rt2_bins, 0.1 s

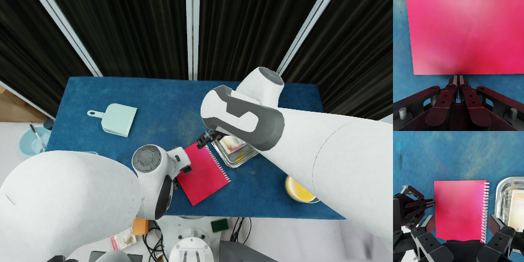R 440 -31 140, -21 35 -91, 56 -72 -41, 85. L 330 95 27, 5 -9 -99, -81 -58 1, 1. Camera 192 13 832, 38 0 -92, 8 -100 3

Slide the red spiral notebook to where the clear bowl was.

0 128 128 128 129 128 129 0 129 126 128 128 128 128 254
